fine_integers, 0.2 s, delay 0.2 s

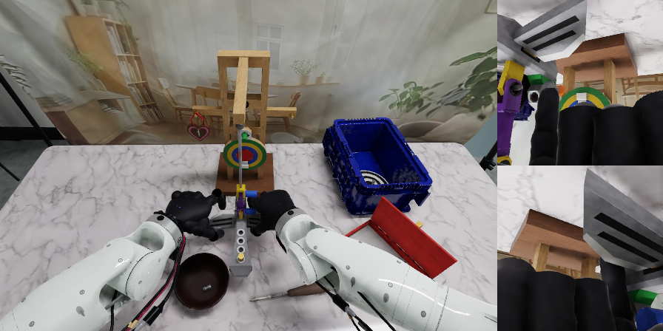R 472 -39 80, 5 51 -86, -100 0 -6, 46, tips -26 -125 202, -13 -181 197, -30 -138 94, -13 -137 83, 2 -129 80. L 435 64 130, 3 -57 -82, 100 1 3, 55, tips -49 132 192, -36 193 188, -29 139 86, -18 136 76, 1 131 70. Camera 84 -15 708, 68 0 -73, 0 -100 0
47239,-3893,7966,-19117,18837,4628,4587,-2633,-12461,20218,-1271,-18086,19726,-2978,-13757,9447,-1334,-13667,8270,184,-12854,8015,43506,6386,13019,18674,18580,-5513,5488,-4912,13236,19161,-3630,19307,18810,-2901,13918,8571,-1801,13624,7584,87,13059,6966

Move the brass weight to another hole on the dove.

47298,-3959,7965,-19101,18848,4618,0,-2682,-12474,20219,-1302,-18130,19744,-2980,-13758,9446,-1335,-13668,8270,182,-12855,8013,36668,502,14165,17697,17461,-7025,3047,-3596,14627,18732,-2416,17693,18275,-2902,13918,8571,-1802,13625,7583,89,13057,6969
